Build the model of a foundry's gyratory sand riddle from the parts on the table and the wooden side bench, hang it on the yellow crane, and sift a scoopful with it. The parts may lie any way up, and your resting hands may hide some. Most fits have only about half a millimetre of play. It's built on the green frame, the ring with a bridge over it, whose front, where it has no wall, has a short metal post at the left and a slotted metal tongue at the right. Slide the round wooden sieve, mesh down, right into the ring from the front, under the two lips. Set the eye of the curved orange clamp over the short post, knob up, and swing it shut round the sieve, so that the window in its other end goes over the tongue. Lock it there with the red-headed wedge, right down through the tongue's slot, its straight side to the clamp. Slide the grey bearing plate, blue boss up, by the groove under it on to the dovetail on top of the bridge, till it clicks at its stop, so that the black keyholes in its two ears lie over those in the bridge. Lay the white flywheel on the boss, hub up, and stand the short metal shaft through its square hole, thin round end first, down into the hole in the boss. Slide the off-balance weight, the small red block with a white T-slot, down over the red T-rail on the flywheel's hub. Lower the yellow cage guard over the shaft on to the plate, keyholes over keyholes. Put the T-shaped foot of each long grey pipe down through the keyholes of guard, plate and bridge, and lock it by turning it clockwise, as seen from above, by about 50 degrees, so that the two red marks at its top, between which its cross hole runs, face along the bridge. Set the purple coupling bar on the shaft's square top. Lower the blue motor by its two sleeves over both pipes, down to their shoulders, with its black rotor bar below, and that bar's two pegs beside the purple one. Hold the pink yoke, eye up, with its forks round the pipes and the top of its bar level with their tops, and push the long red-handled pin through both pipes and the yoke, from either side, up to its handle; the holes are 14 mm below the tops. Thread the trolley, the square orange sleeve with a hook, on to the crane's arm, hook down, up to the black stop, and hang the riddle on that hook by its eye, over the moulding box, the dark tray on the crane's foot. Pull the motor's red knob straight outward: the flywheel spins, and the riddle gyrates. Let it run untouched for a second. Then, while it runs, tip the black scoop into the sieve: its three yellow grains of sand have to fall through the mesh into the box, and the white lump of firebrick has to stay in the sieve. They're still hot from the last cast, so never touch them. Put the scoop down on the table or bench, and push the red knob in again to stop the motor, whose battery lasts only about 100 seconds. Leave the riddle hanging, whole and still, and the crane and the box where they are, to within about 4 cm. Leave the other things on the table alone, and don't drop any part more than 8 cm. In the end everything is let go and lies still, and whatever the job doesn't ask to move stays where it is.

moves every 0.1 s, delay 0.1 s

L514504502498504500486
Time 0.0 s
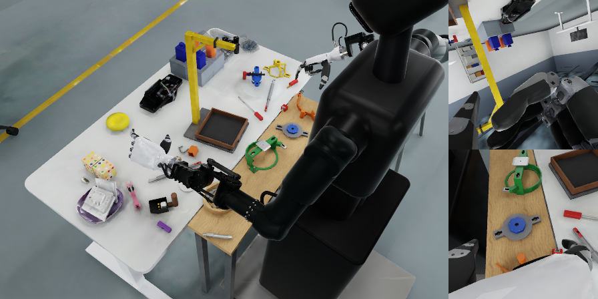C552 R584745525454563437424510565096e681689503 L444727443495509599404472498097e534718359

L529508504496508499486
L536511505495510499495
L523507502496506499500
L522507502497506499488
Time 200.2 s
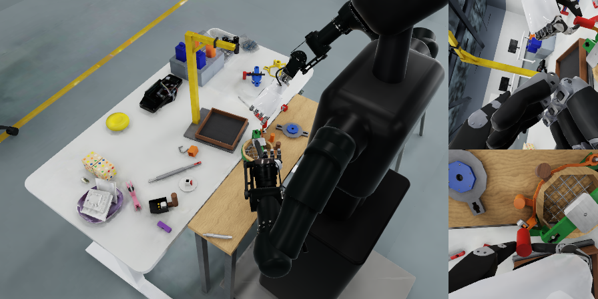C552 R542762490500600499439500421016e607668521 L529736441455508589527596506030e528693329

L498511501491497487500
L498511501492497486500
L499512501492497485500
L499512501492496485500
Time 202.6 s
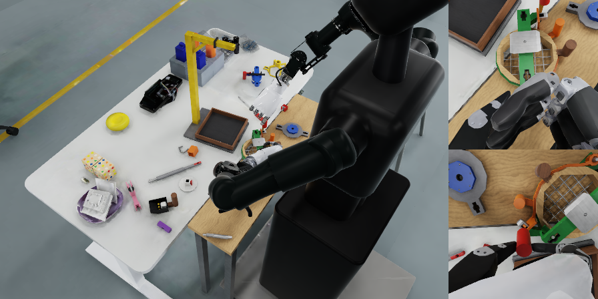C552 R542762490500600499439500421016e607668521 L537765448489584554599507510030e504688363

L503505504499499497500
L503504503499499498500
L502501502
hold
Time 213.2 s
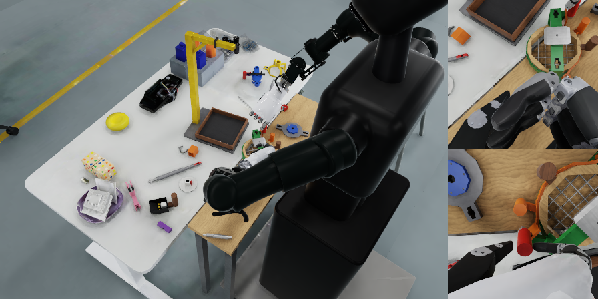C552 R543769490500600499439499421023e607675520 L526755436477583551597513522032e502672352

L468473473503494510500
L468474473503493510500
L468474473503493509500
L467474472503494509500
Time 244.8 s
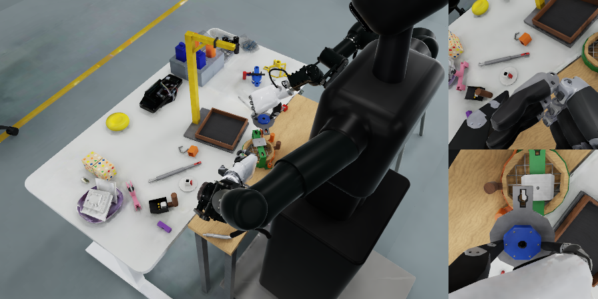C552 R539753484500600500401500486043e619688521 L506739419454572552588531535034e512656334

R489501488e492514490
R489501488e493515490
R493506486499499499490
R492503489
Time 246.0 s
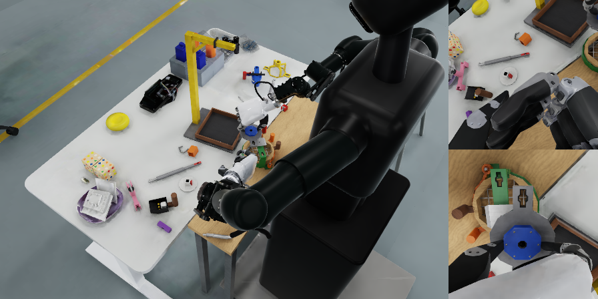C552 R527756472500600500401500485043e609698510 L506739419454572552588531535034e512656334

R496503495
R495505495
R495506494501499500490
R495505494
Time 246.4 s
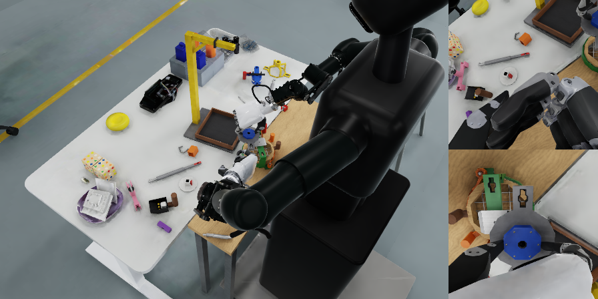C552 R525758470500600501401500485043e607699508 L506739419454572552588531535034e512656334

R496504495
R497504496
R498505497
R498506497
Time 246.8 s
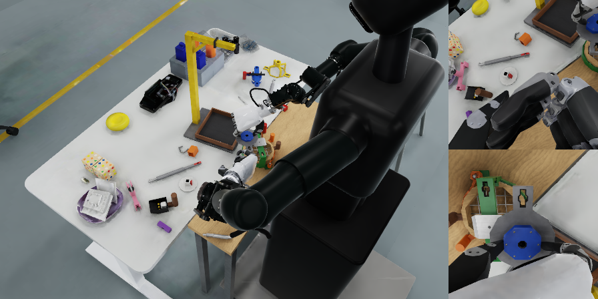C552 R523759468499600501401500484043e605699506 L506739419454572552588531535034e512656334

R498505497
R500504497
R501504498
R501505499
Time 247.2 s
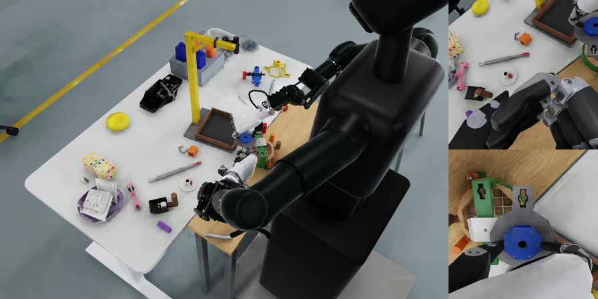C552 R522760468499600501401500484043e604700505 L506739419454572552588531535034e512656334

R501506499
R501506499
R501506499
R501506499
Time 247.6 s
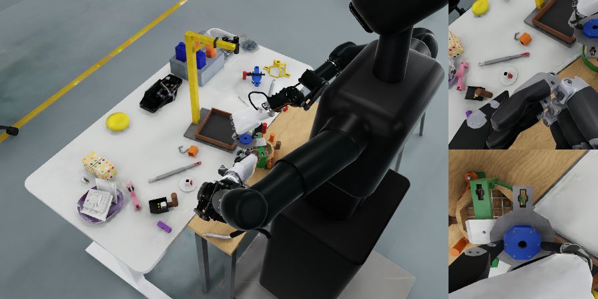C552 R522762468499600501401499484043e604700505 L506739419454572552588531535034e512656334

R501507498
R501507499
R501506499
R501504499
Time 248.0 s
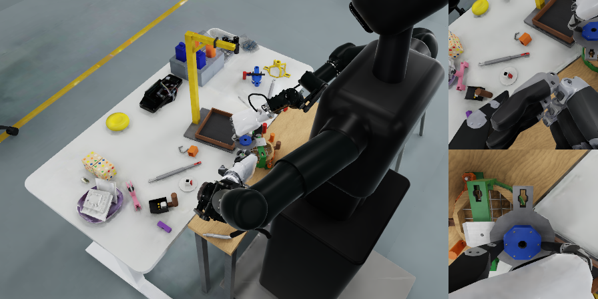C552 R522764468499600501401499484043e604701504 L506739419454572552588531535034e512656334

R501503498
R501502499
R501502499
hold
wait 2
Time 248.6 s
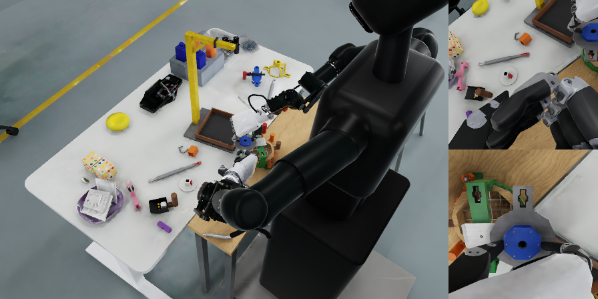C552 R522765467499600501401500484043e604701504 L506739419454572552588531535034e512656334

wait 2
L511508505500503497500
L522516511500506494500
L528521514500507493500
L518514509500504496500
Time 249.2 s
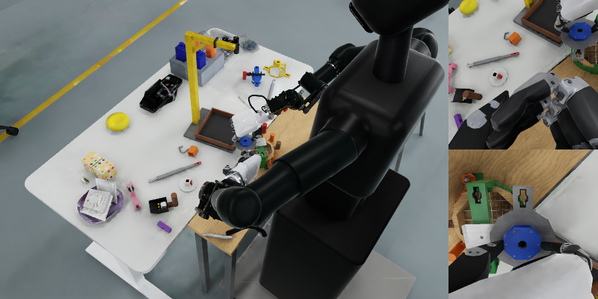C552 R522765467499600501401500484043e604701504 L512743422460574554591526531034e509659337

L518512510500504497500
L523515513500505496500
L528518516500506495500
L518512510499504497500
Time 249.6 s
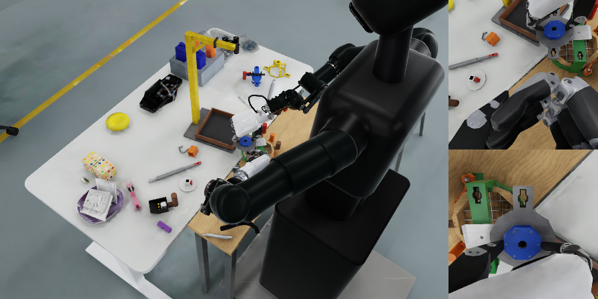C552 R522765467499600501401500484043e604701504 L521749427469576557595521524034e506665342

L519510511500503498500
L524511515500503498500
L530513518500504497500
L520508512500503498500
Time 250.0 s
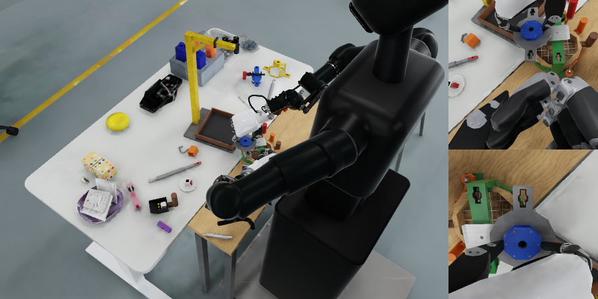C552 R522765467499600501401500484043e604701504 L529754433474577558596518520034e504672348

L519507513
L523509519500500499500
L531509523501501497500
L519506514e503518508
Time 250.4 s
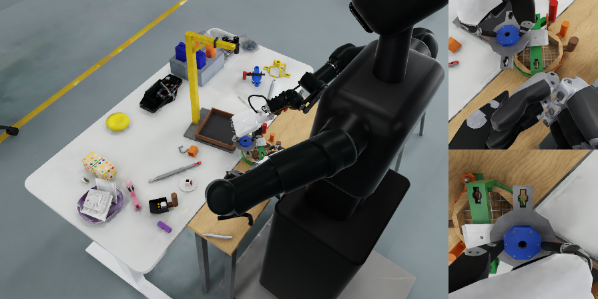C552 R522765467499600501401500484043e604701504 L539757440477578558597516518034e503678354

L516507516500499498500e505520507
L518510522499497497500
L524511527499496496500
L515507517500498498500
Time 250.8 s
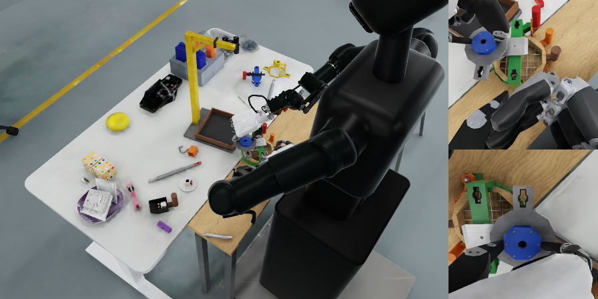C552 R522765467499600501401500484043e604701504 L546761448478579557597512521034e504687359

L512508518499496497500e511523506
L511512525497492495500e516530508
L514512527497492494500
L510509519498495496500
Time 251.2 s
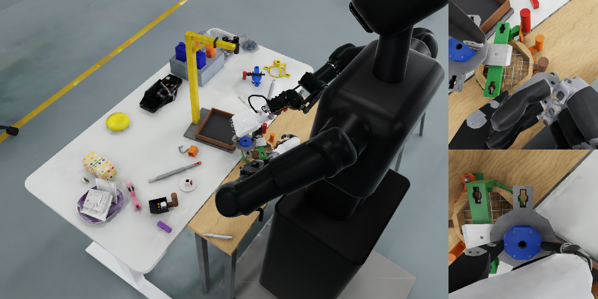C552 R522765467499600501401500484043e604701504 L552765457478582553596507528034e509696363

L507507515498495497500e516521503
L505507514498494497500e519522499
L506507513498495496500
L504506510499496497500
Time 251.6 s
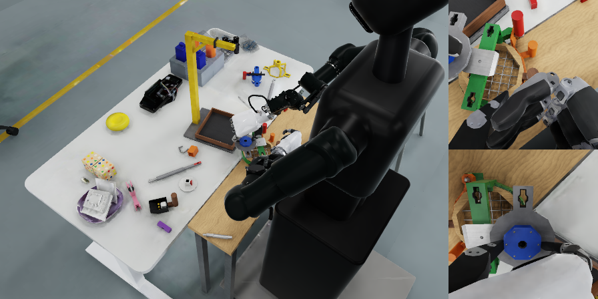C552 R522765467499600501401500484043e604701504 L554768463478584549594504535034e514704365

L502504508499497498500e514514498
L502504507499497498500e517515496
L502504507499497498500
L503504506499498498500
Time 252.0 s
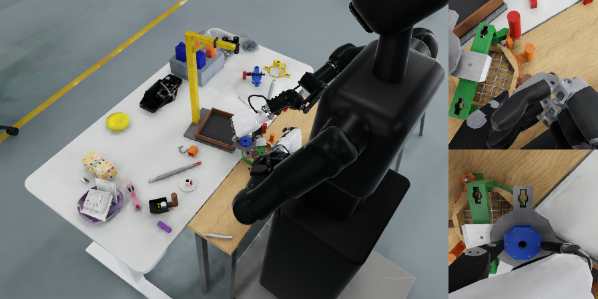C552 R522765467499600501401500484043e604701504 L555770467479585547592502539034e519709366

L502503506499497498500e515512499
L501503504e518513495
L502502502
hold
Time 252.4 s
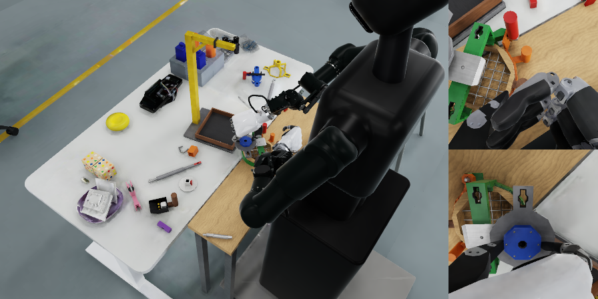C552 R522765467499600501401500484043e604701504 L556771469479586546591500541034e524713366

hold
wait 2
L499504502
L498508504
L497509506
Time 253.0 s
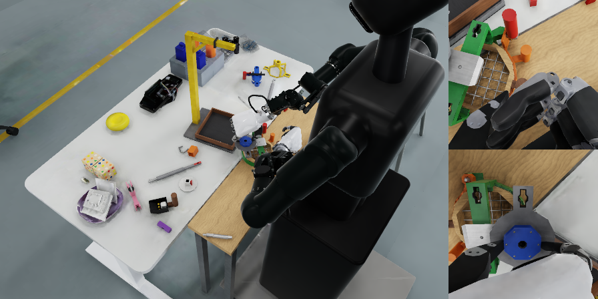C552 R522765467499600501401500484043e604701504 L556772469479587546591500541034e525714366

L498507505e513509502
L498506504e514509500
L499507503
L498507503
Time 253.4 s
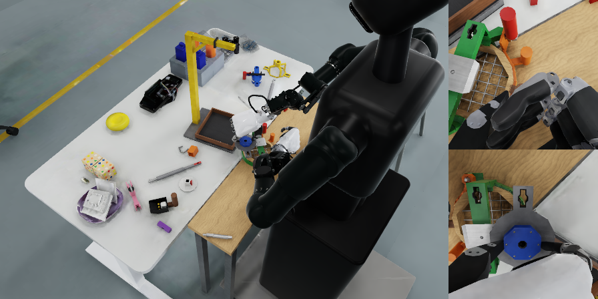C552 R522765467499600501401500484043e604701504 L555775471479586546591500541034e528716367

L498505504
L498503504
L500501502500500500464
L500500501500500500464e504502499
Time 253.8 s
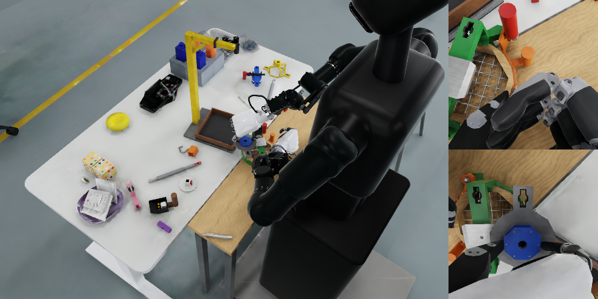C552 R522765467499600501401500484043e604701504 L555777472479587545591500542025e529717369

L500499501500500500487e504502499
L500499501500500500487
L500499500500500500487
hold
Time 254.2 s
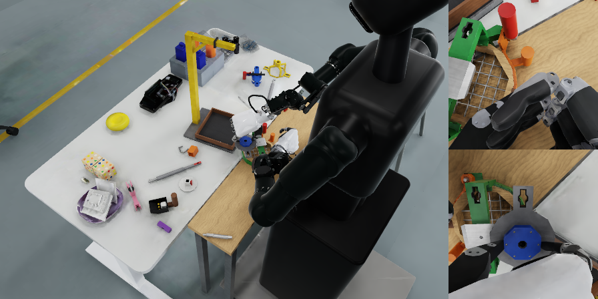C552 R522765467499600501401500484043e604701504 L555777472479587545591500541017e530717369

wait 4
R499502499499500499490
R499504500
R499503500
hold
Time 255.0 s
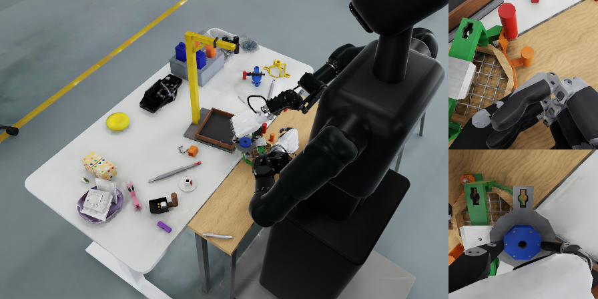C552 R522766467500600500401500484043e604701504 L554777472479587545591500542017e530717369

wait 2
R502501500
R504501500
R506501501
R505501501
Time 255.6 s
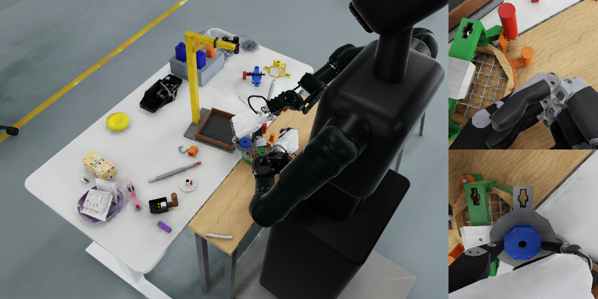C552 R523766467500600500401500484043e604701504 L555777472479587545591500541017e530717369

R505501502
R505501502
R506501502
R505501502
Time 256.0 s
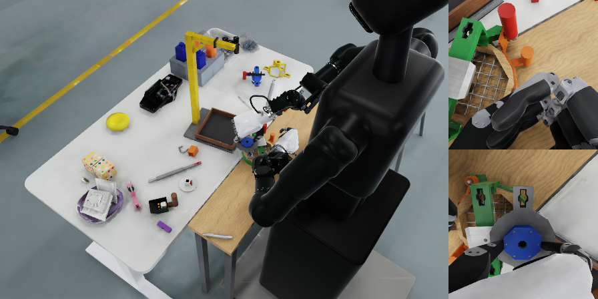C552 R524766467500600500401500484043e606702505 L555777472479587545591500541017e530717369

R504501502
R505501502
R506501502
R505501502
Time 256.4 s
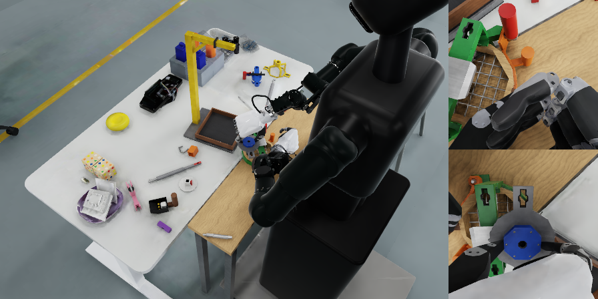C552 R526766467500600500401500484043e607702505 L555777472479587545591500541017e530717369

R505502502501500499514
R506502502501500499506
R507502502
R507502502
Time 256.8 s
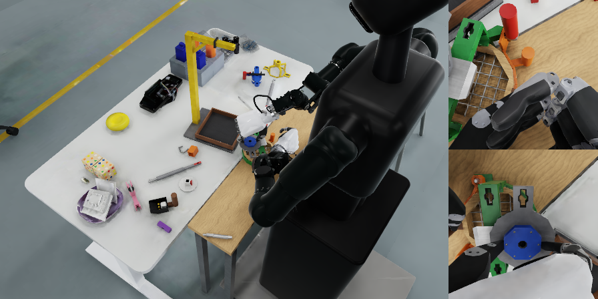C552 R527766468500600501401500484043e608702506 L555777472479587545591500541017e530717369

R506501502
R507501502
R507501502
R507502501
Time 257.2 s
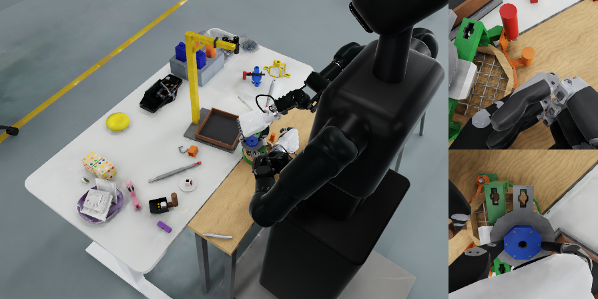C552 R529766468500600501401500484043e609702507 L555777472479587545591500541017e530717369

R506502501
R500500500
R500500500500500500500 L498501500
hold
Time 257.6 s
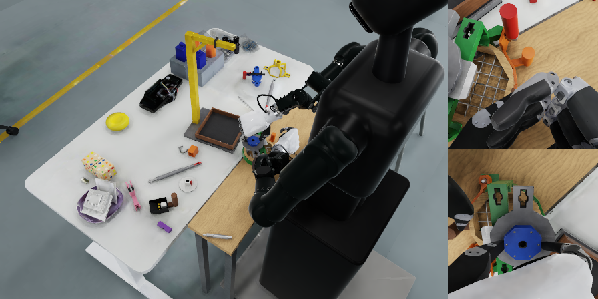C552 R530766468500600501401500484043e610702507 L555777472479587545591500541017e530717369

hold
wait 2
R499500500
R497500499
R497500499
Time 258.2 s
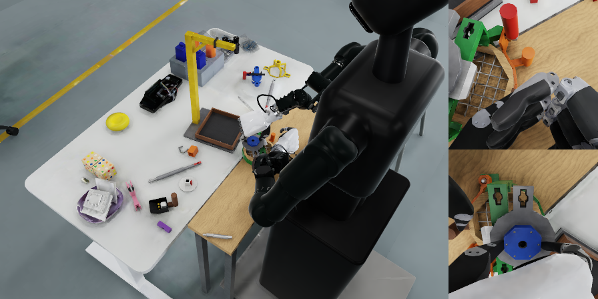C552 R529766468500600501401500484043e610702507 L555777472479587545591500541017e530717369

R498500500
hold
hold
hold
R499499500
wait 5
R501499500
R503499501
R505499501
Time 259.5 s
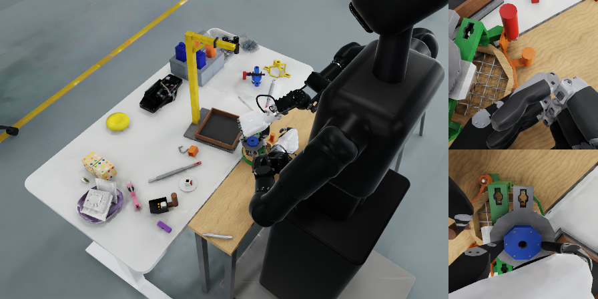C552 R529766468500600501401500484043e609702507 L554777472479587545591500542017e530717369

R505500501
R506501500
R506501501
R500500500
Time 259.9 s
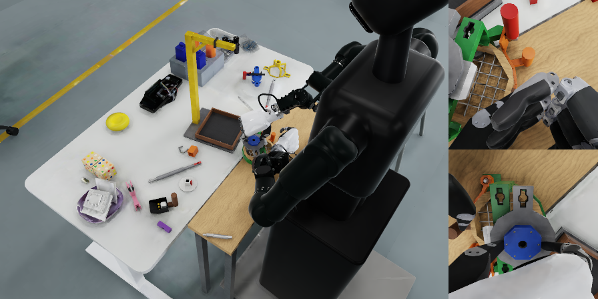C552 R530765468499600501401499484043e610702508 L555777472479587546591500541017e530717369

R500500500
hold
hold
hold
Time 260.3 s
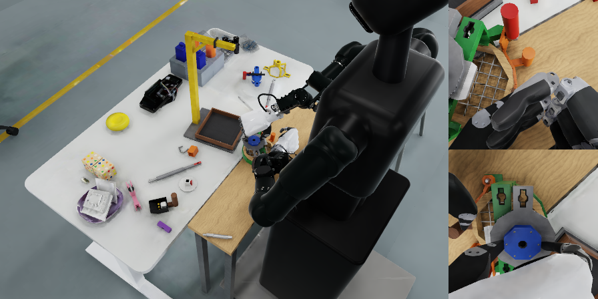C552 R530765468500600501401500484043e610702508 L555777472479587546591500541017e530717369

R499500500
R497500500
R497500500
R498499500
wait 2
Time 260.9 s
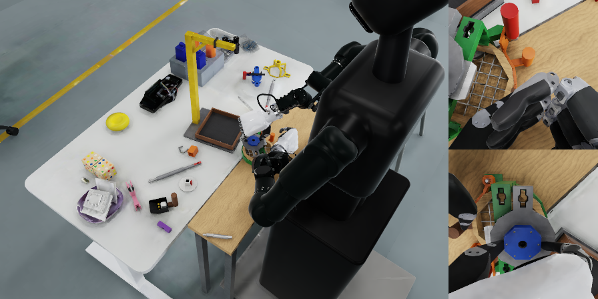C552 R530765468500600501401500484043e610702507 L554777472479587545591500542017e530717369

hold
R499500500500500502500
R499500500500500503500
hold
hold
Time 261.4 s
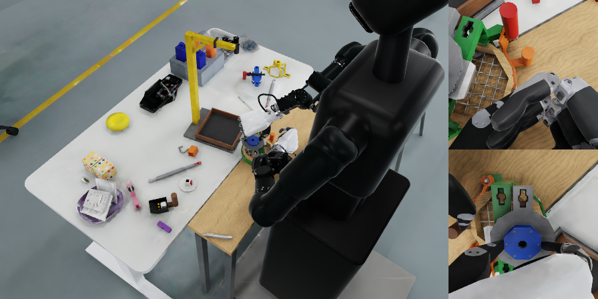C552 R529765468498600501401498484044e610702507 L554777472479587545591501542017e530717369

hold
hold
R500501500
hold
hold
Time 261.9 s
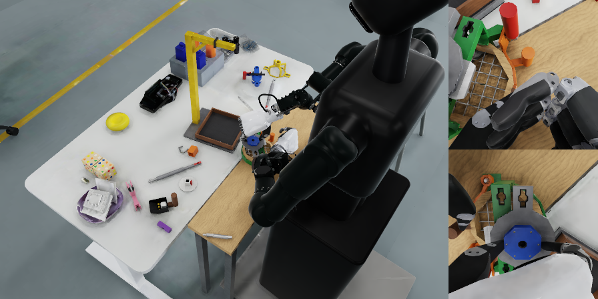C552 R530765468498600501401498484044e611702508 L554777472479587545591501542017e530717369

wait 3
R502501500
R504501501
R505501501
R505501501
R506501501
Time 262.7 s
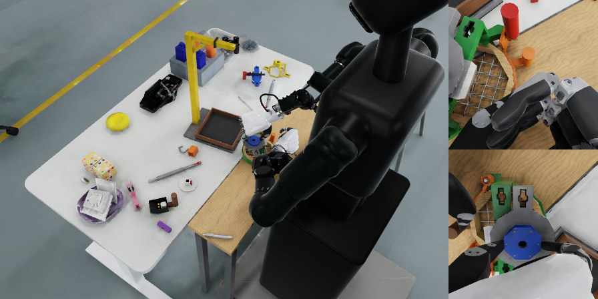C552 R530765468497600501401497484044e611702508 L555777472479587545591500541017e530717369

R507501501
R507502501 L498501500
R507502500 L498501500
R507502500 L498501500
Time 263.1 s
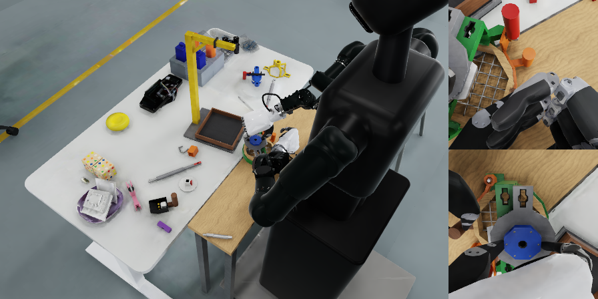C552 R532765469497600501401497484044e613702509 L555777472479587546591500541017e530717369

R507502501
R507502501
R506502500
R506502500
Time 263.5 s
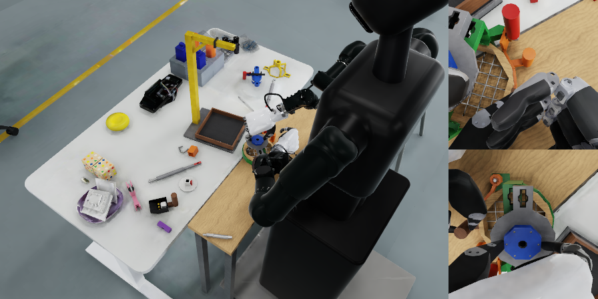C552 R534765469497600501401497484044e614702509 L555777472479587545591500541017e530717369

R507502500
R507502501
R507502501
R507501500
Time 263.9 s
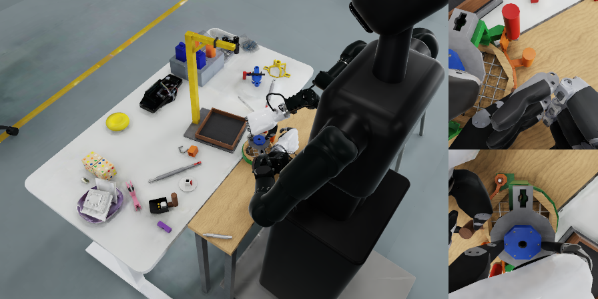C552 R535765469497600501401497484044e616702510 L555777472479587545591500541017e530717369

R507501500
R507502500
R507502500
R506503500
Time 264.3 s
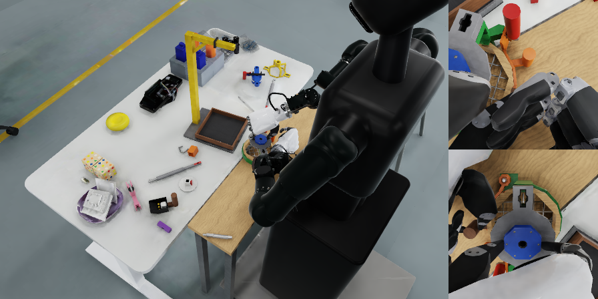C552 R537765470496600501401496484044e617702511 L555777472479587545591500541017e530717369

R505503500
R505503500
R500500500500500500500
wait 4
R500502499501500498500
R499503498503499496500
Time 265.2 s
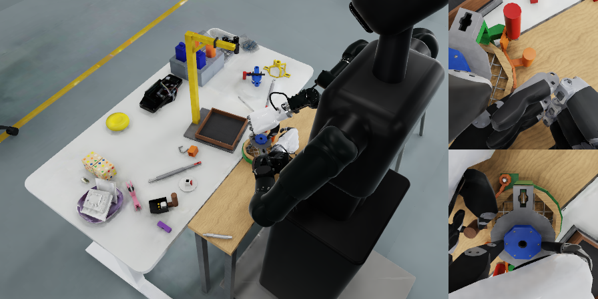C552 R537764470496600501401496484044e617702511 L555777472479587545591500541017e530717369

R499504498503499495500
R499504498503499496500
R500500500500500500500
R500500500500500500500
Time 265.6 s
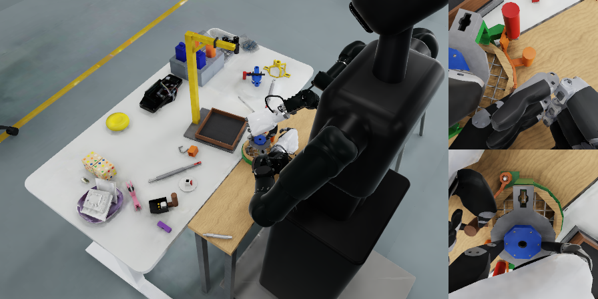C552 R536765469500600504401500483044e614702509 L554778472479587545591501542017e530717369

hold
hold
hold
hold
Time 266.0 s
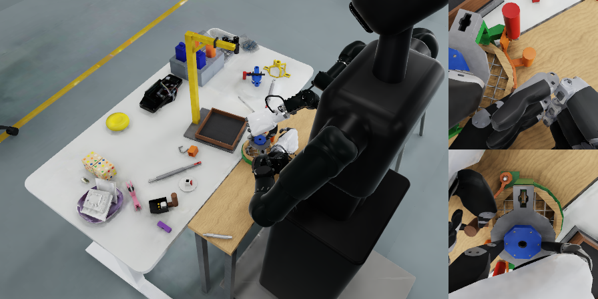C552 R536765469500600505401500483044e614702509 L554778472479587545591501542017e530717369

R500500500500500500510
R500500500500500500510
R500500500500500500507
hold
hold
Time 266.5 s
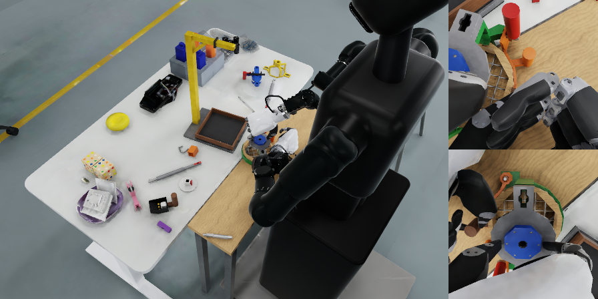C552 R536765469500600505401501483049e614702509 L554777472479587545591501542017e530717369

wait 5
L500500500500500500520
L500500500500500500520
L500500500500500500514
hold
hold
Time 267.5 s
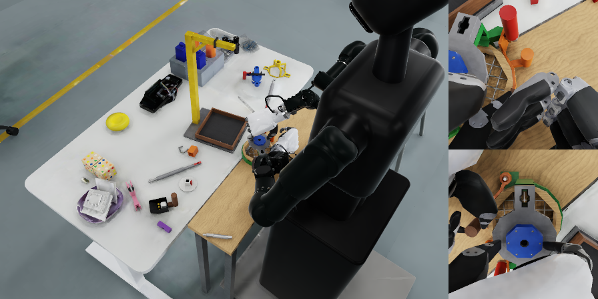C552 R536765469500600505401501483049e614702509 L555777472479587546591500541027e530717368

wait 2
L502492494
L504484490
L505479488
L504479488
